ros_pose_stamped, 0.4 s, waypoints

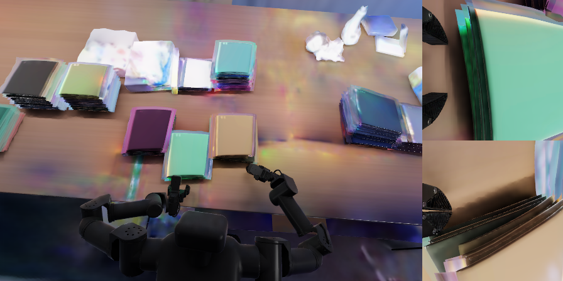R 490 -240 48, 48 43 -77, 87 -36 34, 0. L 354 164 31, 59 1 -81, -2 -100 -3, 69. Camera 17 -22 1331, 45 2 -89, 7 -100 1
right_pose: {position: {x: 0.4901, y: -0.2397, z: 0.0483}, orientation: {x: -0.753, y: -0.563, z: -0.340, w: 0.030}}
right_gripper: {position: 0.0000}
left_pose: {position: {x: 0.3544, y: 0.1641, z: 0.0313}, orientation: {x: -0.951, y: 0.012, z: -0.309, w: 0.009}}
left_gripper: {position: 0.0688}

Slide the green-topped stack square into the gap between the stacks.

right_pose: {position: {x: 0.5189, y: -0.3247, z: 0.0436}, orientation: {x: -0.739, y: -0.566, z: -0.366, w: -0.015}}
left_pose: {position: {x: 0.3904, y: 0.1279, z: 0.0244}, orientation: {x: -0.952, y: -0.040, z: -0.302, w: 0.014}}
left_gripper: {position: 0.0836}
